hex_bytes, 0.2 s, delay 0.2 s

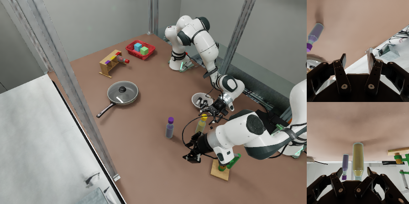R 334 988 683, -72 42 -54, 60 1 -80, 88. L 152 781 365, -49 86 14, -29 -1 -96, 59. Camera 1100, 0 76 65, 100 0 0

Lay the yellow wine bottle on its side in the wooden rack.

7F17FE7FF7F77FF805025800800800800800800594
